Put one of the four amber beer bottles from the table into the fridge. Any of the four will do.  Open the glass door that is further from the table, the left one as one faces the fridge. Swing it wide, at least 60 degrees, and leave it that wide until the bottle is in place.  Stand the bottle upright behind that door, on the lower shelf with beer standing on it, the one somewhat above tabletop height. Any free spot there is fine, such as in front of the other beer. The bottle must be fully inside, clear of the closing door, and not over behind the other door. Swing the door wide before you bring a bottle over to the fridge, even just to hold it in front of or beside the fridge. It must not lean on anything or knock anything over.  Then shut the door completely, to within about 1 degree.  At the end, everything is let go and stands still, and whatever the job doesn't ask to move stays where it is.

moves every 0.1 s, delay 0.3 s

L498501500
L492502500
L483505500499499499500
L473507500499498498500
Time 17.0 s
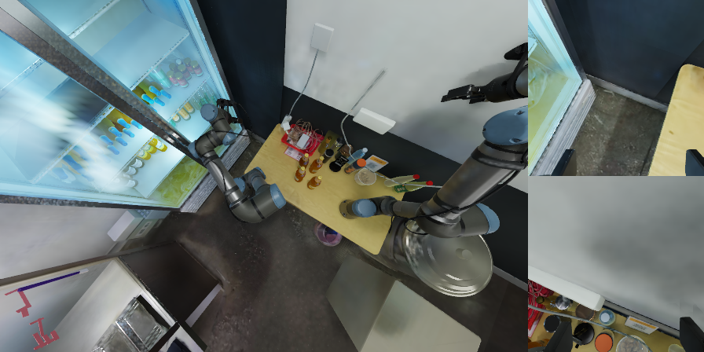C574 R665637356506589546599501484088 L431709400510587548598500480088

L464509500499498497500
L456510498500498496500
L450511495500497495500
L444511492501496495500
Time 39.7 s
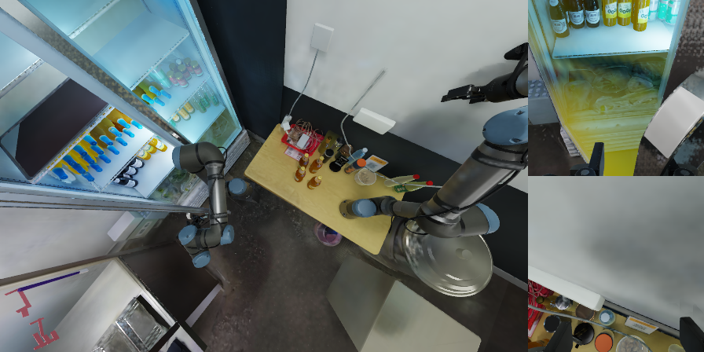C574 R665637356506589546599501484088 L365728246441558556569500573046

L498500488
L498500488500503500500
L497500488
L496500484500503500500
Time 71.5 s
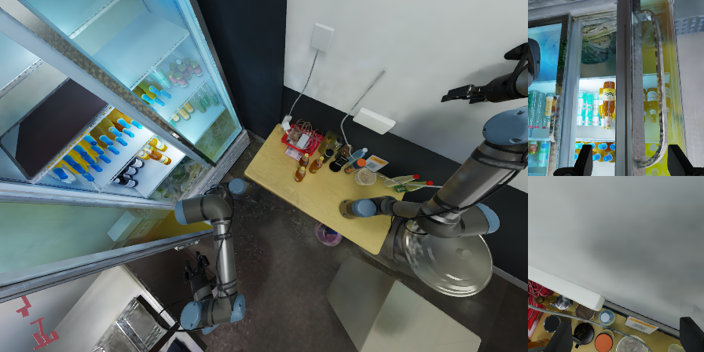C574 R665637356507589546599501484088 L379719195441542569424500435064

L484519480
L493509491
L498502498
hold
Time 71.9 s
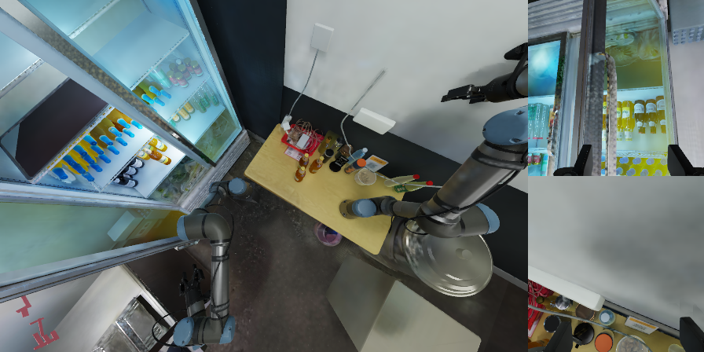C574 R665637356507589546599501484088 L370731179446544572420500440064

hold
hold
L483495506500501499500
L443484524500502499500
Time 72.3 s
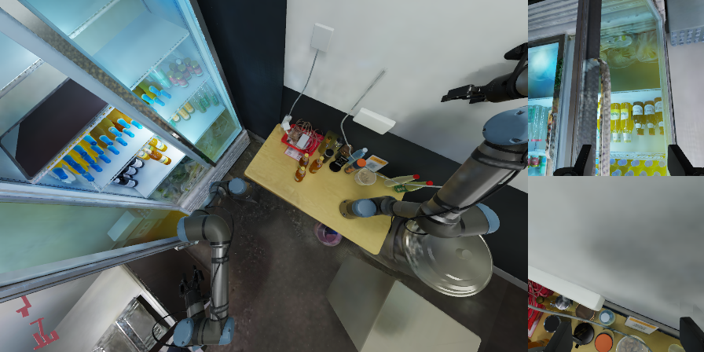C574 R665637356507589546599501484088 L369732177446544572420500440064

L394470553500504500500
L363458583501505501500
L407471562501503501500
L416471569502503501500
L426473571502503502500
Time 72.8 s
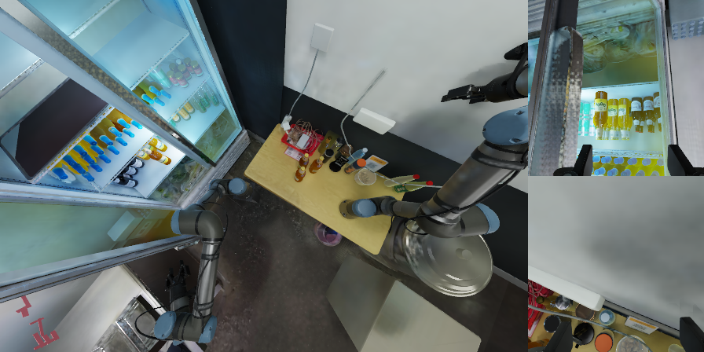C574 R665637356507589546599501484088 L345726189448544574418500442064

L425471577502504502500
L467485538
L493496510
hold
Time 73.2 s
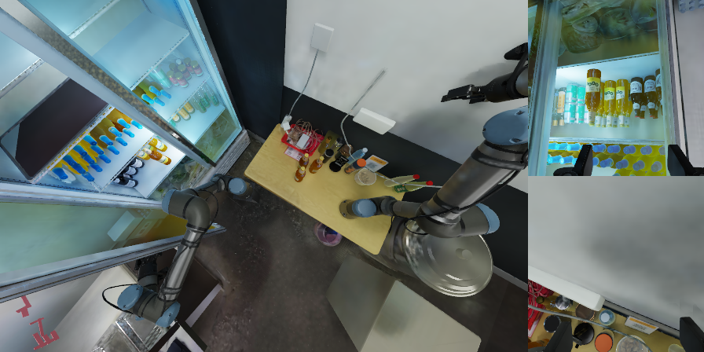C574 R665637356507589546599501484088 L315716212451541577416500446064

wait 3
L503500505
L506500509
L507500511
L505500509
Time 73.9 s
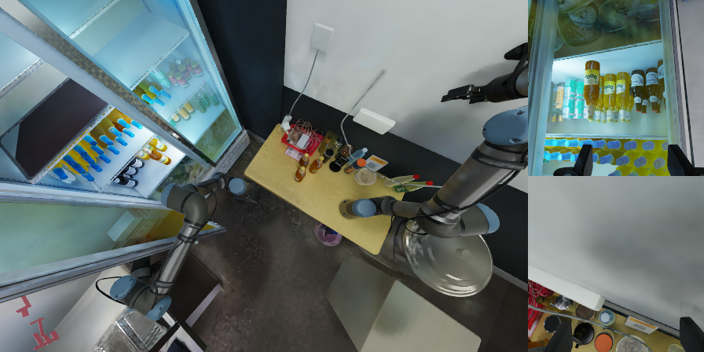C574 R665637356507589546599501484088 L307712221451540578415500447064

L504500507
L504500506
L504499506
L503500506
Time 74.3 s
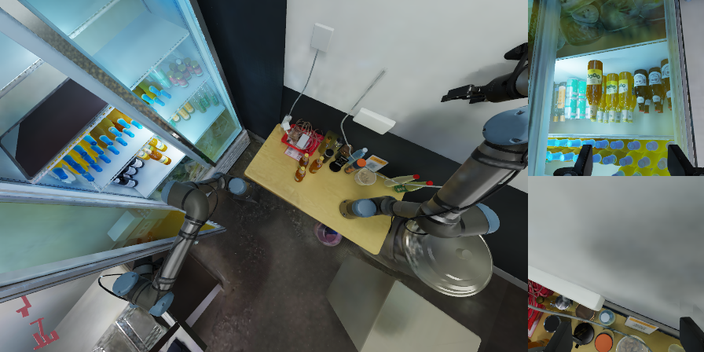C574 R665637356507589546599501484088 L309713224451540578415500447064

L503500507
L504500507
L504499508
L505500509
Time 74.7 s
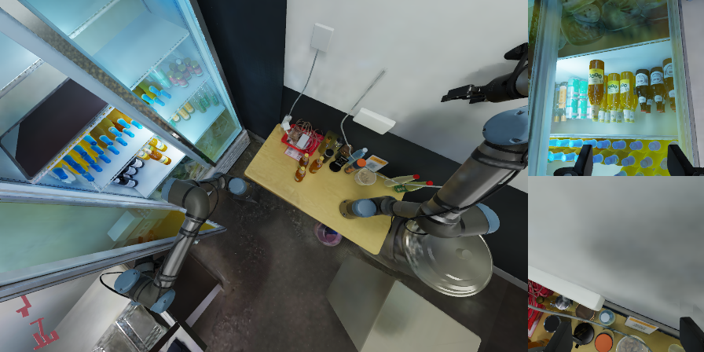C574 R665637356507589546599501484088 L310712227451540577415500447064

L505500511
L506500512
L506500514
L506500515
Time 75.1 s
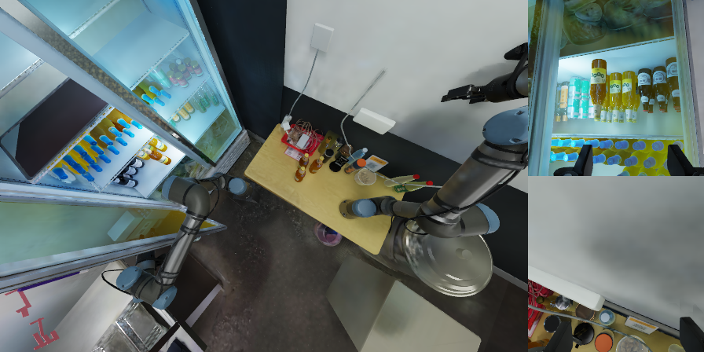C574 R665637356507589546599501484088 L312712230451540577415500447064

L506500516
L506500515
L506500515
L505500512
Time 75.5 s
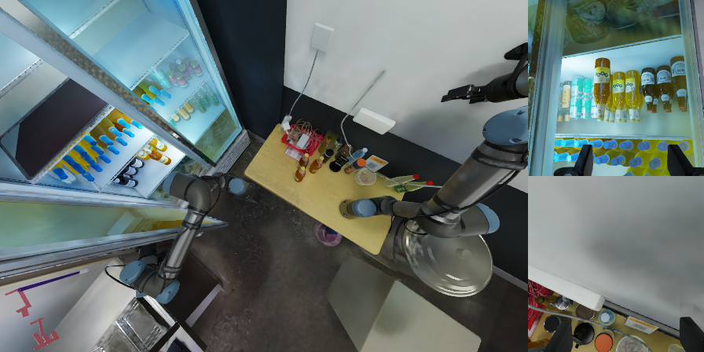C574 R665637356507589546599501484088 L314712235451540577415500447064

L505500513
L505500514500501500500
L505500516500502500500
L504500516
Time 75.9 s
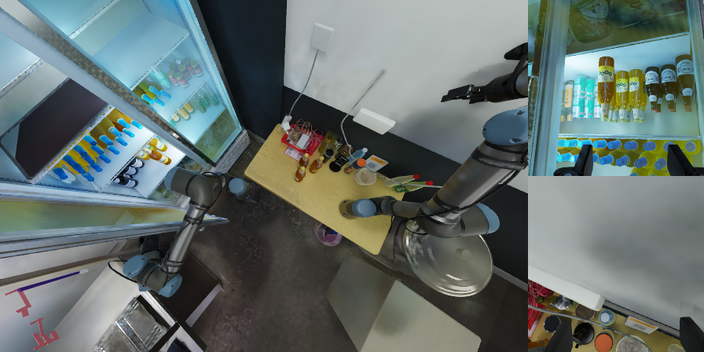C574 R665637356507589546599501484088 L316712240451540578415500447064

L504500517500502500500
L504500516500502500500
L504500516500503500500
L503500516500504500500
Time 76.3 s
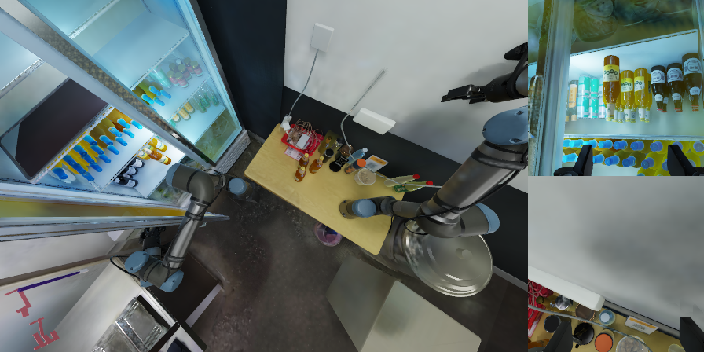C574 R665637356507589546599501484088 L318712245453540578414500448064

L503500517500504500500
L502500517500504500500
L503500518500504500500
L503499518500504500500
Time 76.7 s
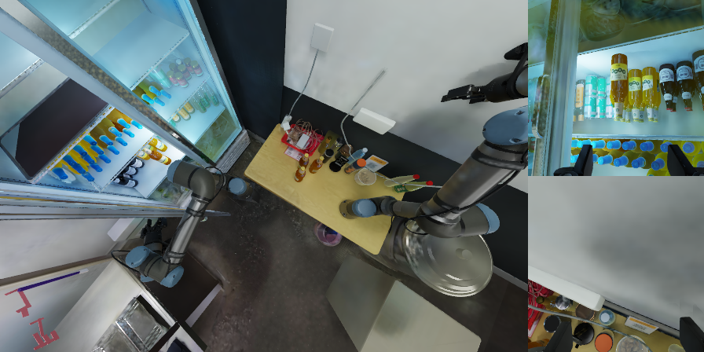C574 R665637356507589546599501484088 L319712250455540580413500451064

L502499512
L502500511500502500500
L502500512500503500500
L504500517500504500500
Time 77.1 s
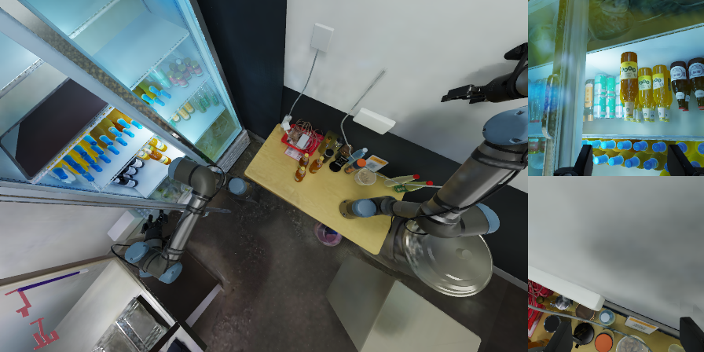C574 R665637356507589546599501484088 L320712257459541582410500455064

L504500517500504500500
L504500517500503500500
L503500517500504500500
L502500513
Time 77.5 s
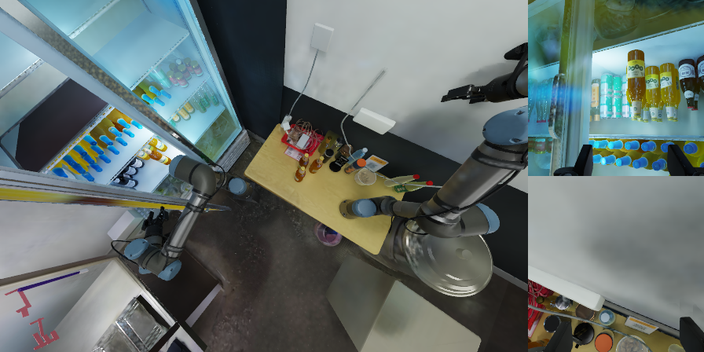C574 R665637356507589546599501484088 L321712261462541583409500459064

L503500513500503500500
L503500514500502500500
L504500518500503500500
L503500517500504500500
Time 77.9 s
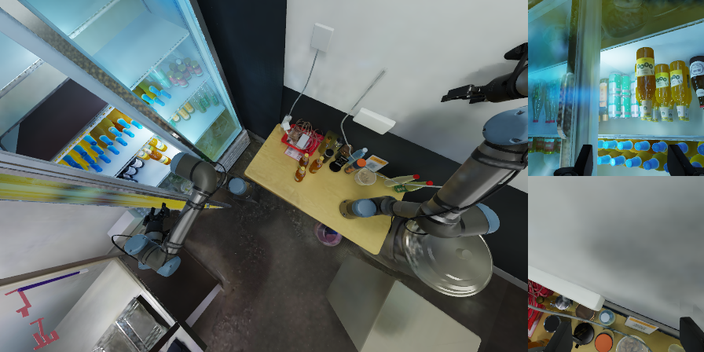C574 R665637356507589546599501484088 L322712267465541585407500462064

L504500517500504500500
L504500517500504500500
L504500515
L502500515501503500500
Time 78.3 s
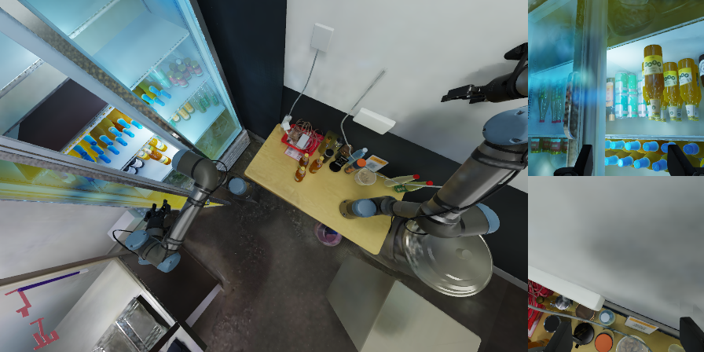C574 R665637356507589546599501484088 L323712272468541586406500466064

L502500516501503500500
L502500518500504500500
L502500518500503500500
L502500517500503500500
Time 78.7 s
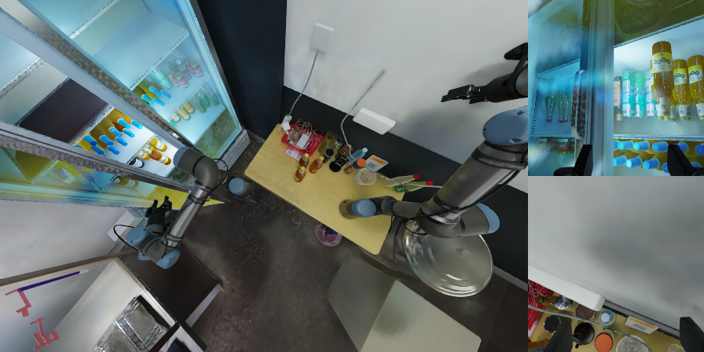C574 R665637356507589546599501484088 L325712277472540587405500469064

L502500517500503500500
L502500516500504500500
L501500517500503500500
L501500516
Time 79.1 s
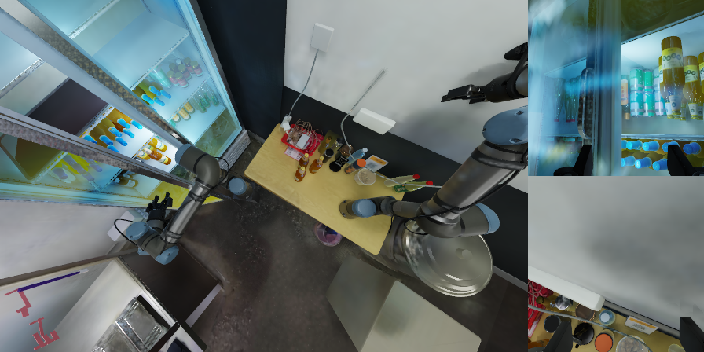C574 R665637356507589546599501484088 L325712284475540588404500473064

L501500517500502500500
L501500517
L501500518500503499500
L501500515
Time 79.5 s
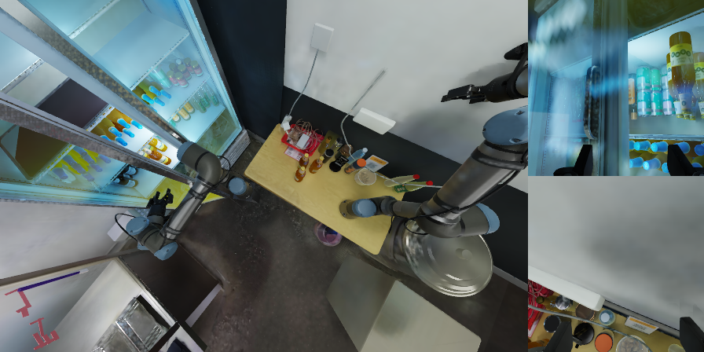C574 R665637356507589546599501484088 L326712289478541589403500476064

L501500515
L501500515500502500500
L501500517
L500500517500503500500
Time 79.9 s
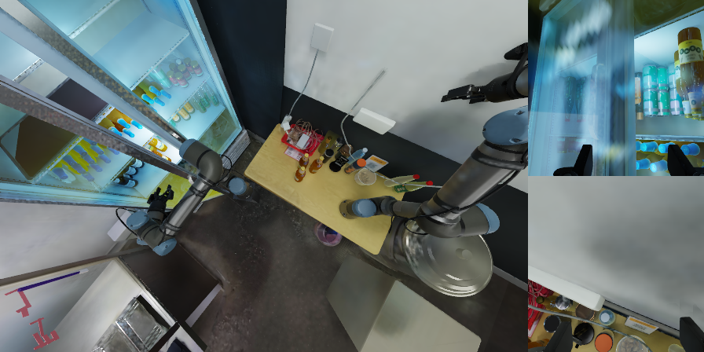C574 R665637356507589546599501484088 L326712295480541589402500478064

L500500518
L500499513
L500500512500501500500
L499500513500502500500
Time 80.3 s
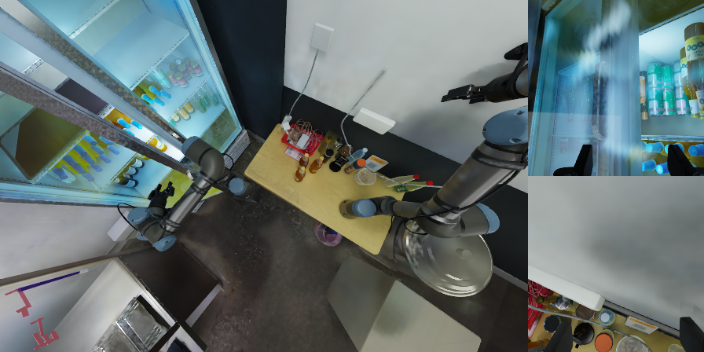C574 R665637356507589546599501484088 L327712301483541590402500481064

L499500517
L499500518500502500500
L499500517
L499500515501502500500
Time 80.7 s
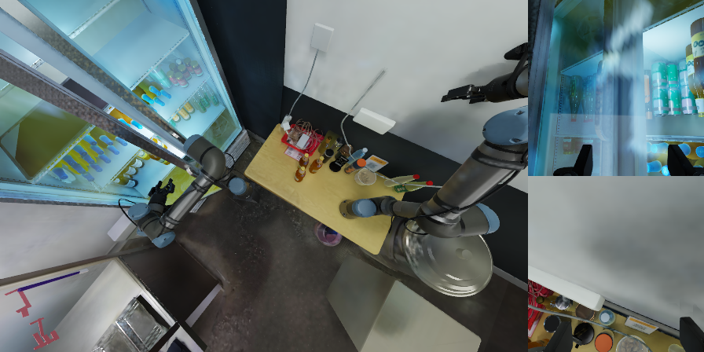C574 R665637356507589546599501484088 L327712305484541590401500483064

L498500513
L498500514500502500500
L497500517500502500500
L498500517
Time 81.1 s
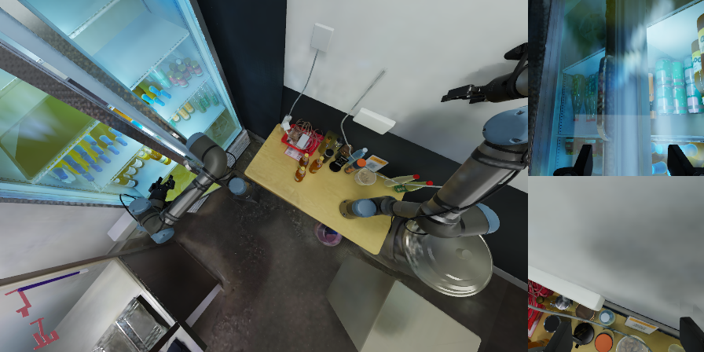C574 R665637356507589546599501484088 L326712311486541590401500485064

L497500517500502500500
L498500515
L497500515500502500500
L497500515500502500500
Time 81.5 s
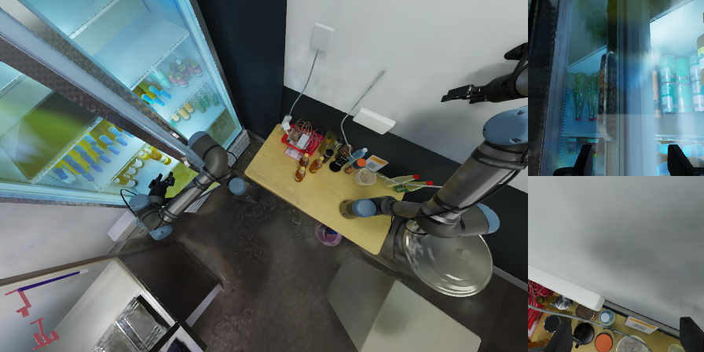C574 R665637356507589546599501484088 L326712316488541591401500487064

L496500517
L496500517500502500500
L496500517
L496500515500502500500
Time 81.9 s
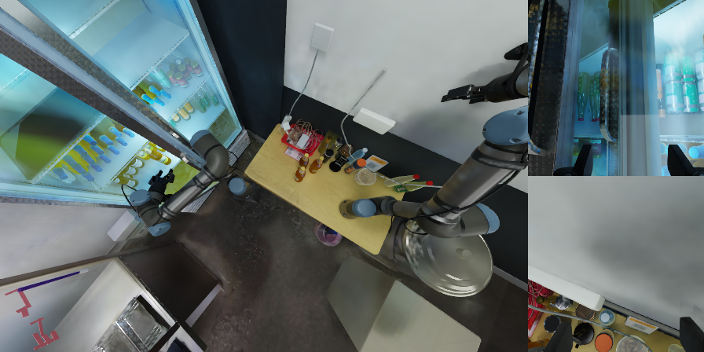C574 R665637356507589546599501484088 L325712322490541591401500489064

L496500515
L495500515500502500500
L494499516
L494500517501502500500
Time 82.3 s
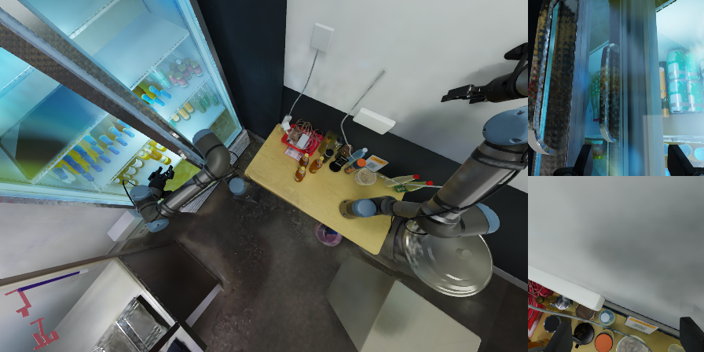C574 R665637356507589546599501484088 L323712327492541591400500491064

L494499516500502500500
L494500516
L496499510
L496500510501501500500
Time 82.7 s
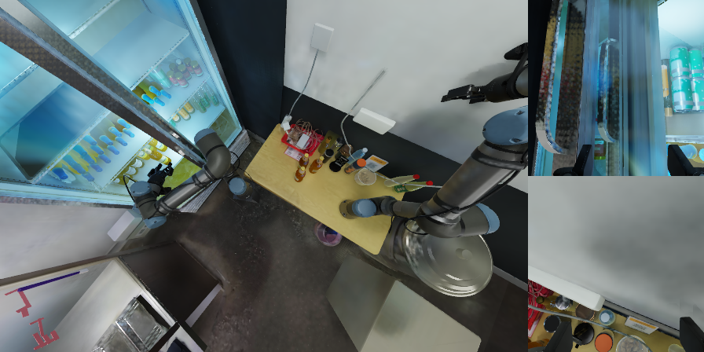C574 R665637356507589546599501484088 L322712332493541591400500493064

L496500510
L494500513500502500500
L493500511
L492500511
